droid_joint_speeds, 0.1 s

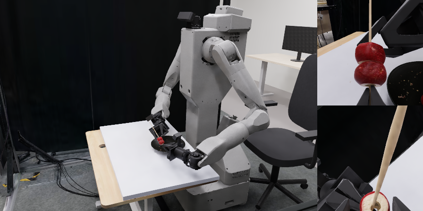R joints -23 -15 68 91 -62 -3 5, 432 304 136, 33 94 -5, 75 -30 -59, 41. L joints -20 35 11 -88 37 -16 75, 419 350 98, 42 -91 0, -91 -42 0, 1. Camera 872 1497 780, -32 -88 -34, -94 34 0

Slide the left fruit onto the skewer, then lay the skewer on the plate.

[0.04, -0.22, 0.02, 0.21, 0.03, -0.06, -0.02, 0.55, 0.00, 0.00, 0.00, 0.00, 0.00, 0.00, 0.00, 1.00]
